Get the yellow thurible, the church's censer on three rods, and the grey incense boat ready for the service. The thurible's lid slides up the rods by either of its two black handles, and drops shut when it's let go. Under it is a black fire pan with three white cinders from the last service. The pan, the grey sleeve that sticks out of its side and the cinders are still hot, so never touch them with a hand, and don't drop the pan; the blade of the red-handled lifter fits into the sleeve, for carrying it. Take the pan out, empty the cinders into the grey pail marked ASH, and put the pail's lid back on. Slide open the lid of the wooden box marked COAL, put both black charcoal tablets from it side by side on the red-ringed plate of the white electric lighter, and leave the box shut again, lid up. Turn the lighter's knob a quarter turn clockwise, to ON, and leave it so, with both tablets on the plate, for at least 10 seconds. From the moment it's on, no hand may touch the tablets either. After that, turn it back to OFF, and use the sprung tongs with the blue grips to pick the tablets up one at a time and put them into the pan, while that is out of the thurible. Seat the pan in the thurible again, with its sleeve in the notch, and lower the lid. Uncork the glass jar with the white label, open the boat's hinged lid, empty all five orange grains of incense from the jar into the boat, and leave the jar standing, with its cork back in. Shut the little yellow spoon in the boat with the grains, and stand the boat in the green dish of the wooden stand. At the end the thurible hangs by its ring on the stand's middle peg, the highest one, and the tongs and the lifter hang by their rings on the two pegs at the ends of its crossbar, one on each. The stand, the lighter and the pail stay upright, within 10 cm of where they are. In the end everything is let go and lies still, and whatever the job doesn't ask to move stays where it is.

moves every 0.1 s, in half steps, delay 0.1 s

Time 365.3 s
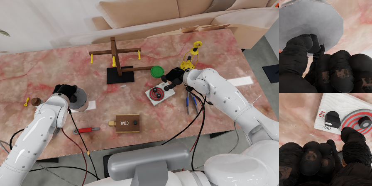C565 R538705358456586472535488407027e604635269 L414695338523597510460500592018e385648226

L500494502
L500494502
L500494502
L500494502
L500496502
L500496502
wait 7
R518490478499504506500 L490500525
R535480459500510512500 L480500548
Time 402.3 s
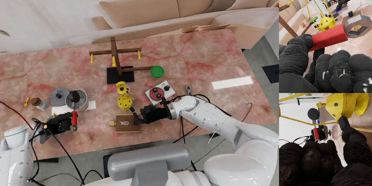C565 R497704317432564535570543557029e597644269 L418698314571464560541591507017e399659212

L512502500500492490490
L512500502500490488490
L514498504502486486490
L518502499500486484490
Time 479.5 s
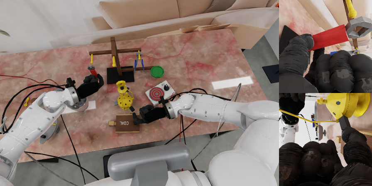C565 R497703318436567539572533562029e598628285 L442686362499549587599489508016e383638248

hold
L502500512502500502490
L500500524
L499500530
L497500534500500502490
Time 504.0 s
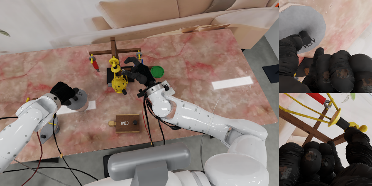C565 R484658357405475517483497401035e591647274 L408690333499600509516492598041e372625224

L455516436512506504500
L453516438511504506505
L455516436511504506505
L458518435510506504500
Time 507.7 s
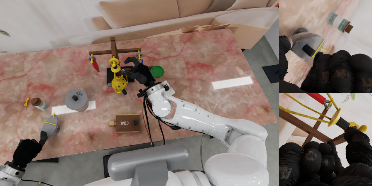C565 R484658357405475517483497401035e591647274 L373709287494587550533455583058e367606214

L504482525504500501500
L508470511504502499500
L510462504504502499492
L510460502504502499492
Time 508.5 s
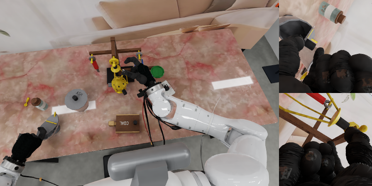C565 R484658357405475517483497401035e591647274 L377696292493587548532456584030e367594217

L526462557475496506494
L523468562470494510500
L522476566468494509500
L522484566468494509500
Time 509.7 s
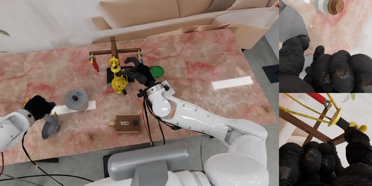C565 R484658357405475517483497401035e591647274 L385683318481598505526500597025e367593218

L500484502
hold
hold
hold
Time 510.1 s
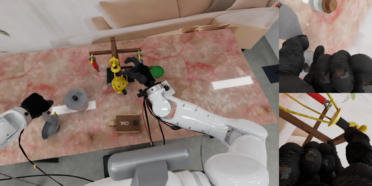C565 R484658357405475517483497401035e591647274 L385681319480598506526500596025e367589218

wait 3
L474504500502490490510
L449506500503482478510
L425508501502476476513
L421510500502474474510
L427506501504476472508
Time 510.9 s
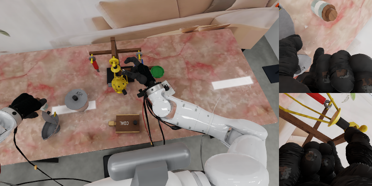C565 R484658357405475517483497401035e591647274 L374682319498600506511494599042e368588218

L433504502504476472505
L441498503504476472500
L447494502506476473500
L451494503506476473505
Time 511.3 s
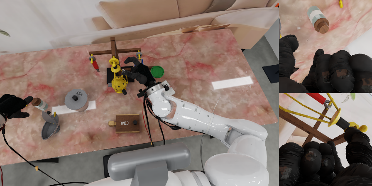C565 R484658357405475517483497401035e591647274 L361681319521597512489490599047e367590217

L455498503504476472505
L461500504507476471509
L465500505507476471507
L469504503506476473510
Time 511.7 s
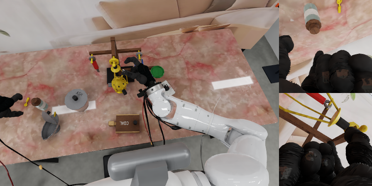C565 R484658357405475517483497401035e591647274 L355681320537591520472490595056e367594217

L473506506508478473508
L479516505509478471508
L481520505507476471505
L487528506507476471500
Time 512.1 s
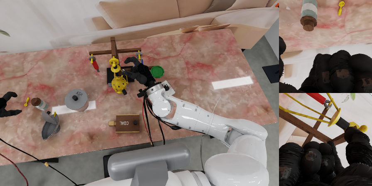C565 R484658357405475517483497401035e591647274 L350683322550580533454492588067e367600216

L491534507508476473500
L495544505509476471500
L497552506507476471500
L501566506506476473500
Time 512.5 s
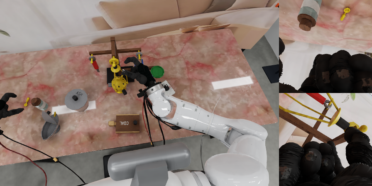C565 R484658357405475517483497401035e591647274 L349690323559566548438499578067e368610217

L505574507506476475500
L505552505504484484500
L505546505504486486500
L501548508506484485500
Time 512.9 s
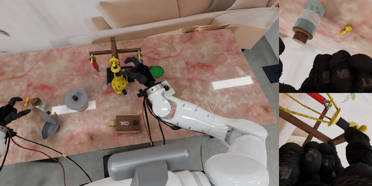C565 R484658357405475517483497401035e591647274 L350703325560554558428506569067e371623218

L505550507504486486500
L503538505504488488500
L502522502503492494500
L502518502503494494500
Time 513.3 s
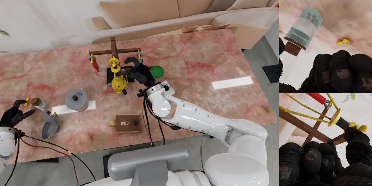C565 R484658357405475517483497401035e591647274 L352710325559549564424510564067e373630219

L500520502503494494500
L502520502501494494500
L501516504501496496500
L499514504503496496500
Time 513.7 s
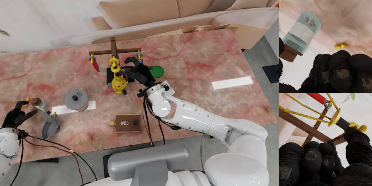C565 R484658357405475517483497401035e591647274 L352713326559547566422512561067e375634219

L502516502503496494500
L502516500501496494500
L500512502
L500506502
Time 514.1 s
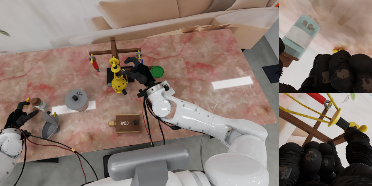C565 R484658357405475517483497401035e591647274 L352716326559544568421514559067e377636220

hold
hold
hold
L512510512500498500500
L523518524
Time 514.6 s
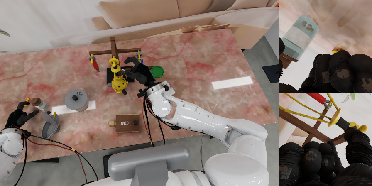C565 R484658357405475517483497401035e591647274 L353717327558545568420514559067e378638221

L526520528
L522520526
L519516523502498500500
L517514521
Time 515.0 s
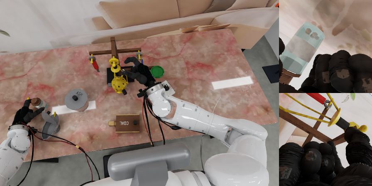C565 R484658357405475517483497401035e591647274 L358721333558544569420513559067e380642224

L508508511500498500460
L501504504500500500460
L500502498500500500460
L500504498498500500460
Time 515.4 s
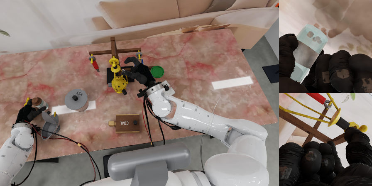C565 R484658357405475517483497401035e591647274 L359721334558543569420513559045e381643225

L502504498498500500460
L501504496
L501478496
L501452496
L500436502
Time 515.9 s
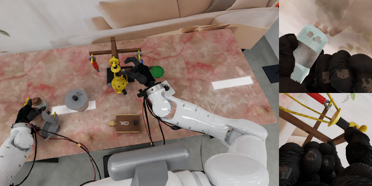C565 R484658357405475517483497401035e591647274 L359717334557544569420514558045e379641224

L502438500
L502464498
L500486500
hold
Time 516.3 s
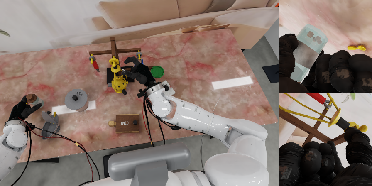C565 R484658357405475517483497401035e591647274 L359710334558544569420513559045e375634220

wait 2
R487504480498498500500 L503472509
R472508457496498497500 L506444515
R461512439494496497505 L509426522502504500490
R458512435492494499505 L511428520
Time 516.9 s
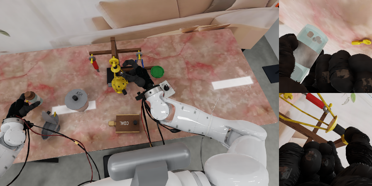C565 R479660349404477517484495401038e590649273 L360699337558544568420514559045e373628219

R459512439492494499500 L509432518502504500490
R457512441494494497500 L521434509502506500490
R455512438494494497500 L530436503500508500490
R455512438494494497500 L536438500500510502490
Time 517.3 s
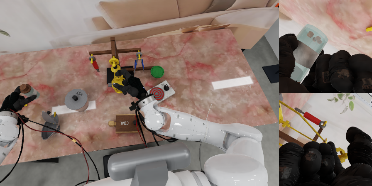C565 R470662337403480514487491401039e588651271 L364686339561543566423514562045e370619217

R452512442495492495500 L544452489500512502490
R450512444495492495500 L554464478500512500490
R450510444495492495500e474524486 L559472473500512500490
R448512445497492493506e470524487 L562484467500514500490
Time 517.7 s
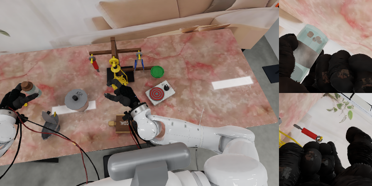C565 R462665328402485510491489401039e584654270 L373679336565543562427513567045e368609216

R445514449497492493506 L563496461500514500490
R443514451497490493500 L561502459498514500490
R441514452499488492500 L561506457498514500490
R440512458502488488500 L559510457498512500490
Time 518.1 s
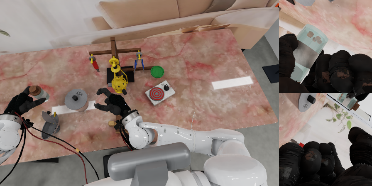C565 R451668318401491504497488401044e577658270 L385677328571543556434513574045e367600217

R439512460502490488500 L558514454498512500490
R436510466504490488500 L552520453500512500490
R432514469506488489500 L548528451500510500490
R433512473506488489500 L546530449498508500490
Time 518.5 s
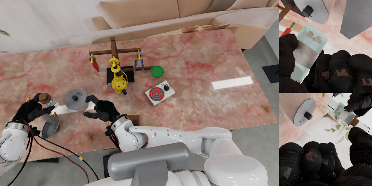C565 R439671311400500497503491400044e568660273 L396681319575544550440512579045e367597217

R435512478508488485500 L540534450498506498490
R438508484510488487500e449504512 L531536454498506498490
R447506490508490489500e456504507 L524536461
R460508494505494493500 L519528469
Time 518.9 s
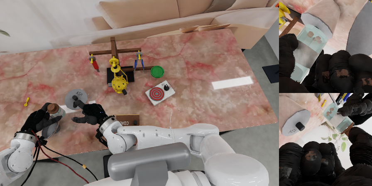C565 R427674307401511489511495401044e559661276 L403687310577544546444513582045e367598217

R474502496505496497500 L511518479500502500490
R479504495503496496500 L509516483
R480504497503498494500 L506516485
R482502497505498495500 L506516485
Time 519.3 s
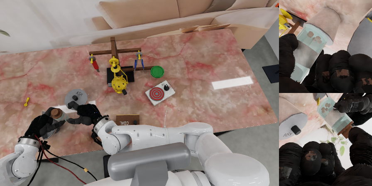C565 R422675307402514487513498401044e554661277 L405691307578544545445513582045e367601216

R483500495 L504514488
R484502498502496498500 L502512488
R486502498503496496500 L502514488
R486502498 L504514488
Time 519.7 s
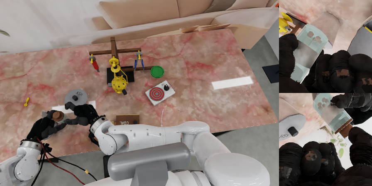C565 R420675307402516486514499401044e552661278 L406693305578543545445513582045e367602216

R488502496502498498500 L504512490
R494502497 L501506494
L498502498
hold
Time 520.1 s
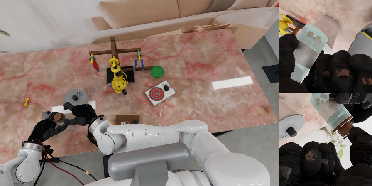C565 R418676306403517485515500401044e549660278 L406694304578543545445513582045e367603215

hold
R483502495
R467504493
R463502490
R467502491
R471504493
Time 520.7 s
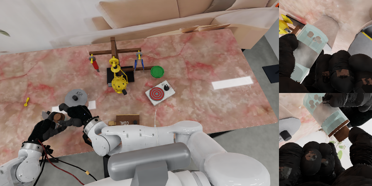C565 R412677305403518485515500401044e544661278 L406694304578543546445513582045e367603215

R473504494
R484502496500498500460
R494500497500498500460
R500504502500500500477
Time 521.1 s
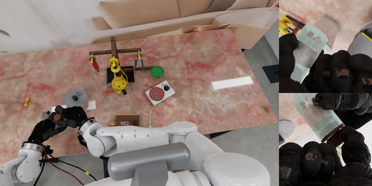C565 R408677304403517484516500401025e541660277 L406694303578544545444513582045e367603215

R502504502500500500477
R502504500500502498477
R502496500
R502488500
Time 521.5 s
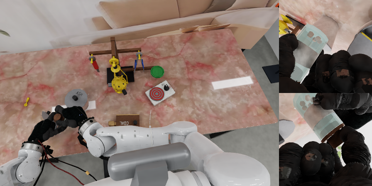C565 R408677304403518485516500401025e541660278 L406694303578544545445513582045e367603215

R502478502
R502470502
R502462502
R501458504
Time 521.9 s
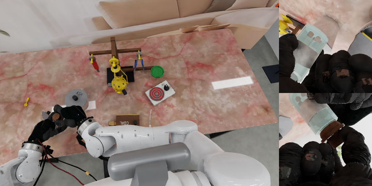C565 R409672304403518485516500401025e541660279 L406694303578543545445513582045e367603215

R501470504
R501488504
hold
hold
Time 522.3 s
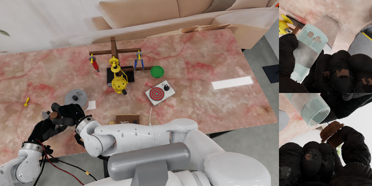C565 R409668305403518485515500401025e541659280 L406694304578543546445513582045e367602215

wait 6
L481504477502504510490
L464508456505506521490
L450518444504506527490
L448520445506508527490
L456516457505506523490
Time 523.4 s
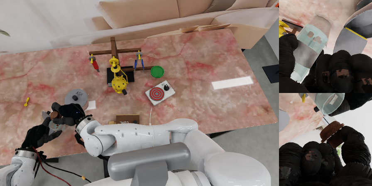C565 R409668305403518485515500401025e541659280 L397695295571554545448498585045e367599216

L450516468504504525490
L439516474507508531490
L454514483505504521490
L453514493505504521490
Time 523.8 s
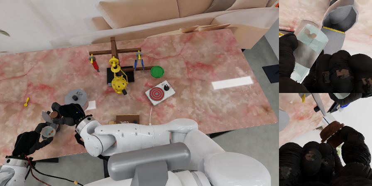C565 R409668305403518485515500401025e541659280 L386698291562565545454483587045e367598216

L443514501508508528490
L451510503505504521490
L455508517505502519490
L447510528508506524490
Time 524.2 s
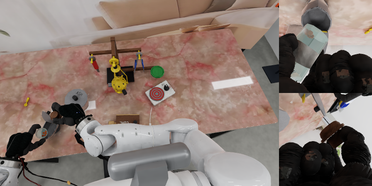C565 R409668305403518485515500401025e541659280 L376700293552572546461472588045e367601215

L445508530508504524490
L446508536508504526490
L449508541510504528490
L463502529507502519490
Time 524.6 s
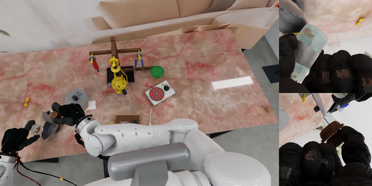C565 R409668305403518485515500401025e541659280 L366701300540578549470461587045e368607214

L479500515509500522490
L486502510511500532490
L495502505513502534490
L500498502515502533490
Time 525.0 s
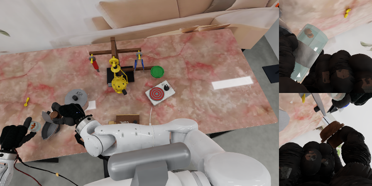C565 R409668305403518485515500401025e541659280 L363701302524580554480449584045e368610213

L502500498515500533490
L503504496513500534490
L507502495511500534490
L509498493513500532490
